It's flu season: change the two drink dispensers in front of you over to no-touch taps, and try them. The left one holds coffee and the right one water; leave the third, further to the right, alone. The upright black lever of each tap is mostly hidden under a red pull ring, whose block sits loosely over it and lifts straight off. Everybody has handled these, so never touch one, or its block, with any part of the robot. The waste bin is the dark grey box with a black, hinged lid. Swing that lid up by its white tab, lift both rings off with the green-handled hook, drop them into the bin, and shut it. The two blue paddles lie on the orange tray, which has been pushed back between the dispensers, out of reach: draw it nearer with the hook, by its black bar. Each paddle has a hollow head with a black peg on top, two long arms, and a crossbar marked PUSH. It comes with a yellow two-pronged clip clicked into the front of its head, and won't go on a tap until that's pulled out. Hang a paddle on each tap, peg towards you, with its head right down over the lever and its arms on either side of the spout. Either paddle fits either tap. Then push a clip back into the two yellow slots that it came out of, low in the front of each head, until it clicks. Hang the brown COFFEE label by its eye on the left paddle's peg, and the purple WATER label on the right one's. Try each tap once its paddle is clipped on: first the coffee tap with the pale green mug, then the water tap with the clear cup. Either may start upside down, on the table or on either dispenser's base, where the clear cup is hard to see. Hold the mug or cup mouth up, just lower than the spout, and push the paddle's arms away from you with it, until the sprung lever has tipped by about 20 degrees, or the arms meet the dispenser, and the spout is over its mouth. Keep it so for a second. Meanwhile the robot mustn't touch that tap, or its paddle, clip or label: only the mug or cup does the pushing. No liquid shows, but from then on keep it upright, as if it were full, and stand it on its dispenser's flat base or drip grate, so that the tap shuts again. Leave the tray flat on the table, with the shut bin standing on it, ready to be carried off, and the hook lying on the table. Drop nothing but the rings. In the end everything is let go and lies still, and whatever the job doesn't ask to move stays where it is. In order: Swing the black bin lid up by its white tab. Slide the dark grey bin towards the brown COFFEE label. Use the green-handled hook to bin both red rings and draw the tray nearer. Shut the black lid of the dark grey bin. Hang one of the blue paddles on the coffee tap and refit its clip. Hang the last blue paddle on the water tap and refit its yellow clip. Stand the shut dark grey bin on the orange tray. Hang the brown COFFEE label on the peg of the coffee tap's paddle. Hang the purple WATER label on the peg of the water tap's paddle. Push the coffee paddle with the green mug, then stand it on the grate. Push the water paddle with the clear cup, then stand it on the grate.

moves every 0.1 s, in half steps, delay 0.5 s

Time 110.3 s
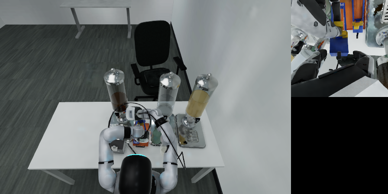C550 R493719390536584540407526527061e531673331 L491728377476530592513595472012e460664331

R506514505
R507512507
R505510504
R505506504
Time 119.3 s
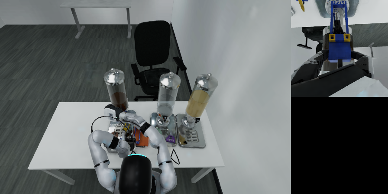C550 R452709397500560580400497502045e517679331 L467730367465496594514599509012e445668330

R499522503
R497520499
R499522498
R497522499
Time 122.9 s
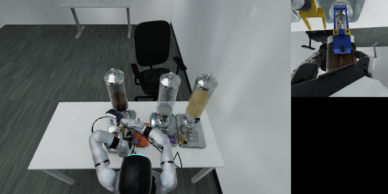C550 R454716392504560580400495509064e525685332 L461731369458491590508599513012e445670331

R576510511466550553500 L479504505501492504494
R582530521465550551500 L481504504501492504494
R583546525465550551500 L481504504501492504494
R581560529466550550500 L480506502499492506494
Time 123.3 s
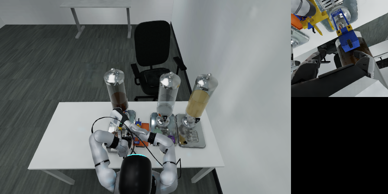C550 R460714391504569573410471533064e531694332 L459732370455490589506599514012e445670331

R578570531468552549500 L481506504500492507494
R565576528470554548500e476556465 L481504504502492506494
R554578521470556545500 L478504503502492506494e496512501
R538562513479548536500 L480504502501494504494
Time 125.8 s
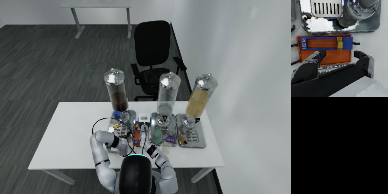C550 R492747395479595524508478597064e528718319 L451734373447483583496598518012e445674332

L508506509
L508504509
L508504509
L506502513
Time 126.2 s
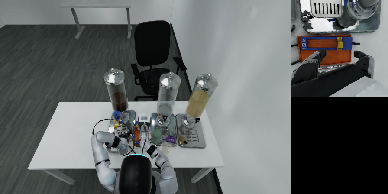C550 R492747396479595524508478597064e528718319 L450735376446479581497597523012e445676332

L506500515503500498494
L504498512
L504498512
L504500509
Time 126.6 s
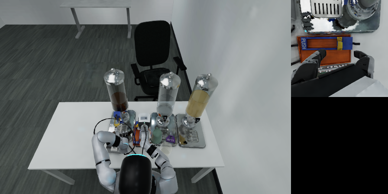C550 R492747396479595524508478597064e528718319 L451735378446479581497597523012e446677333

L503500508
L504500502
hold
hold
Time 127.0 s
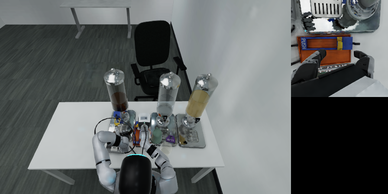C550 R492747396479595524508478597064e528718319 L451735380445478581497597524012e447677333

hold
hold
hold
hold
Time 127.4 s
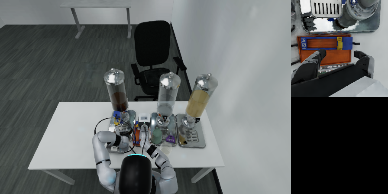C550 R492747396479595524508478597064e528718319 L451735381445478581498597524012e447677333

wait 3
L500498510
L500496517
L498492526497500502494
L498490526
L496492519
L495492518
L495492518499500503494
L495492521
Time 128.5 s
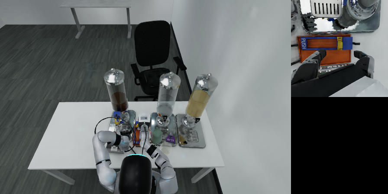C550 R492747396479595524508478597064e528718319 L452735382445479581499597524012e447677333

L496492515
L496494512499500503494
L496494512
L495494511
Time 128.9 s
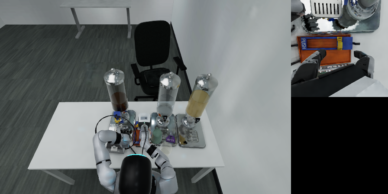C550 R492747396479595524508478597065e528718319 L452734385445481581498598522012e448675333

L496494508
L496494505
L496496505
L496496505
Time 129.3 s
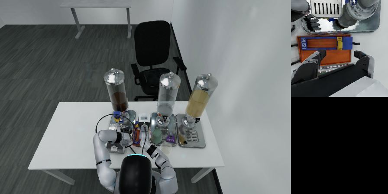C550 R492747396479595524508478597065e528718319 L452734387445481582497598521012e448675333

L496494505
L497496502
L497496502
L497496502
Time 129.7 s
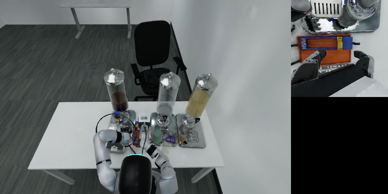C550 R492747396479595524508478597065e528718319 L452734387446482582497598520012e449674333

L497496502
L498496501
L498496501
hold
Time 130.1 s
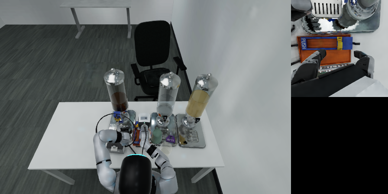C550 R492747396479595524508478597065e528718319 L451734388446481582497598520012e449674333

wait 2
L498498501501500502532
L498498501500500500532
L500500500500500500520
L503506498497500499505
L509512489
L512512482
L518514470
L524516464
L524518464
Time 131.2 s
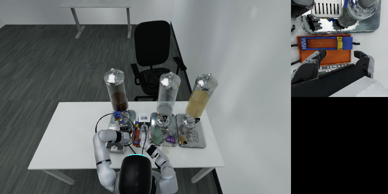C550 R492747396479595524508478597065e528718319 L451732389446479581496597522031e449674333

L517516469
L513514474
L513512476
L514512478
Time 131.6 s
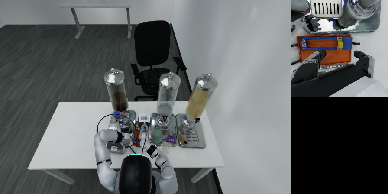C550 R492747396479595524508478597065e528718319 L452733386446479581496597522031e450675333

L514514478
L509514482
L509512484
L507510485
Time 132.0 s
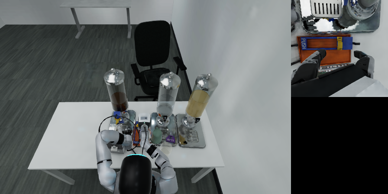C550 R492747396479595524508478597065e528718319 L455734382446479581495597522031e451676334

L505512487
L505510489
L504510492
L504510492
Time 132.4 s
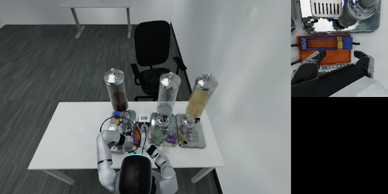C550 R492747396479595524508478597065e528718319 L456734380446479581495597522031e452677334

L504510492
L503508493
L503506493
L502504496
